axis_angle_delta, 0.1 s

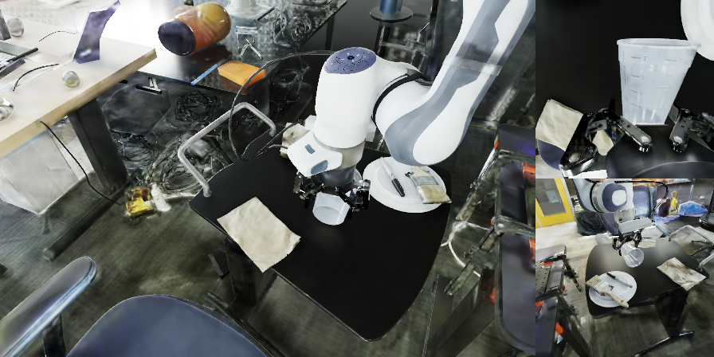R 502 122 24, 0 -6 -100, -99 -11 1, 88. Camera 406 595 566, 33 -65 -69, -90 -44 -2

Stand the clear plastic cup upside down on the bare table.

position: 0.2 -0.9 0.9; rotation: -0.99 -0.09 -0.10 14.9
